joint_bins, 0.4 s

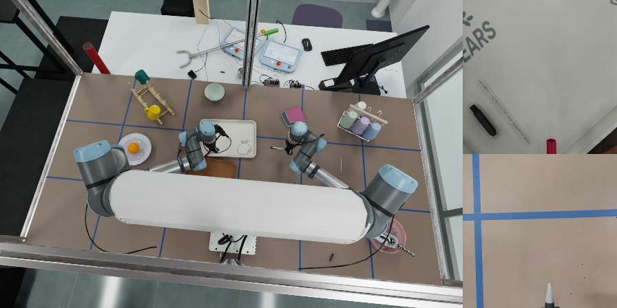R joints 43 -68 98 -83 117 149, 491 -299 89, 2 0 -100, -100 3 -2, 10. L joints -35 -123 -92 -96 -114 -27, 460 177 60, 0 0 -100, -62 -79 0, 9. Camera -146 8 1650, 35 2 -94, 8 -100 1

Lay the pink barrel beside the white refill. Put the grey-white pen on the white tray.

127 139 121 123 127 124 1 123 120 140 127 125 102 0
